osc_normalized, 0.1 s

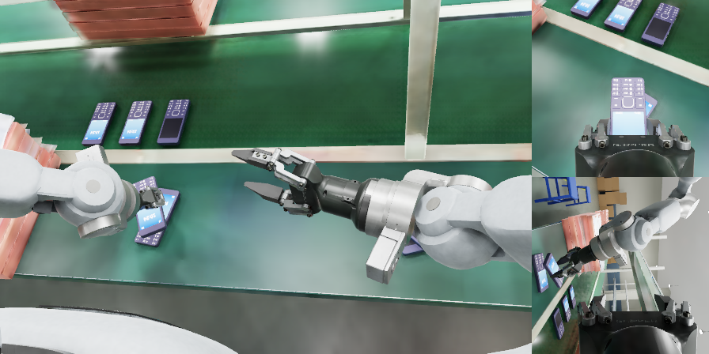R 360 -1 302, 28 96 1, 4 -2 100, 74. L 425 277 63, 42 21 -88, 44 -90 0, 54. Camera -2 -214 863, 51 26 -82, 14 -97 -22

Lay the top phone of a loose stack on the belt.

[0.000, 0.000, 0.000, 0.000, 0.000, 0.000, -0.46, 0.000, -0.003, 0.005, 0.000, 0.000, 0.000, 0.17]
